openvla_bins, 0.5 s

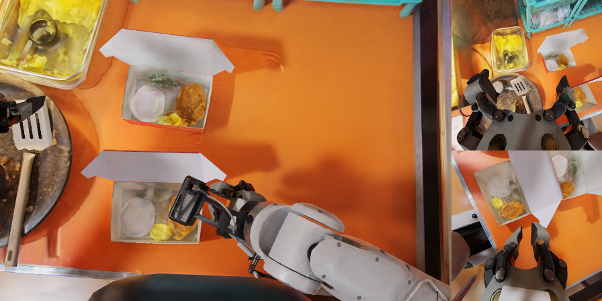R -15 84 883, -49 -17 85, 41 -91 6, 17. L -336 -103 790, 28 -60 75, 93 35 -7, 121. Camera 1021, 0 -24 -97

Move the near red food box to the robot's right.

78 160 138 122 130 92 35 128 128 128 128 128 128 255
